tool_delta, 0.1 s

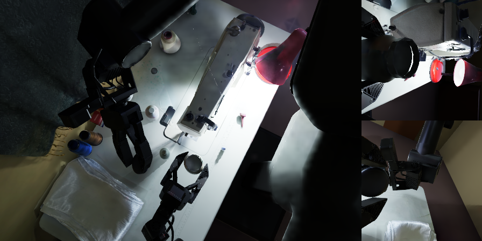R -108 688 16, 21 56 -81, -77 60 22, 53. L 48 877 32, 48 46 74, 85 -2 -53, 65. Camera 1000, 0 98 18, 100 0 0

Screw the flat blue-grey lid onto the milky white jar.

R492493489500493482459 L518470490494500506459
